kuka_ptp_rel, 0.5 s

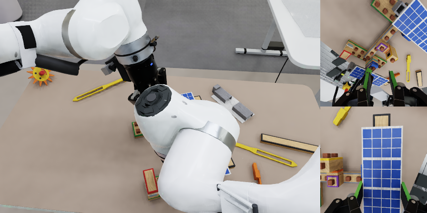R joints -88 11 144 -133 -20 112 139, 295 -82 108, 9 -26 -96, -95 -32 0, 72. L joints -38 -1 3 -109 -21 111 -89, 424 13 224, -16 -31 -94, 89 -46 0, 40. Camera 7 -29 738, 63 5 -77, 8 -100 0

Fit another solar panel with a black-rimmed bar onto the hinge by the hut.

R: PTP_REL {A1 0.04, A2 -0.54, A3 -0.24, A4 -0.43, A5 0.15, A6 0.96, A7 -0.02}
R: GRIP(32.0)
L: GRIP(40.5)
